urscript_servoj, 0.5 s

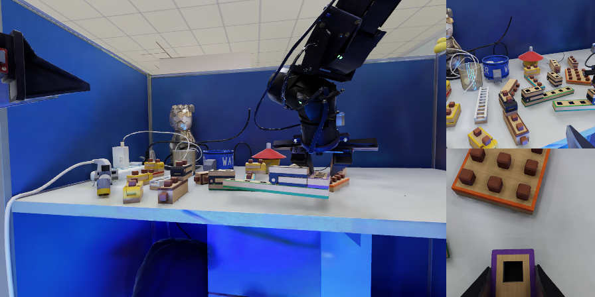R joints 28 96 52 -18 35 48, 366 -221 55, 58 -32 -75, -48 -88 0, 31. L joints -19 3 2 2 14 1, 217 190 193, 85 -53 1, -53 -85 0, 88. Camera -54 -23 124, 100 1 -4, 1 -100 -1
servoj([0.4950, 1.6698, 0.9042, -0.3117, 0.6092, 0.8407]) # right
rq_move(164) # right
servoj([-0.3235, 0.0485, 0.0420, 0.0361, 0.2468, 0.0222]) # left
rq_move(0) # left

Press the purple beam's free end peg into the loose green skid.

servoj([0.5032, 1.6801, 1.0023, -0.2786, 0.5474, 0.6741]) # right
rq_move(205) # right
